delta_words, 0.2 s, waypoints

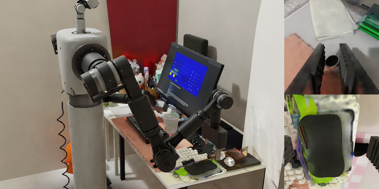R 322 789 1377, 0 100 0, 38 1 -93, 80. L 115 843 2000, 35 67 65, 89 -1 -46, 15. Camera 884, 0 34 94, 100 0 0

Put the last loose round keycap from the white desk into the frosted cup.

R left 1 down 2 near 1 tipaway 0 L left 3 up 13 near 9 tipnear 2 cw 7 tipleft 2 close 5
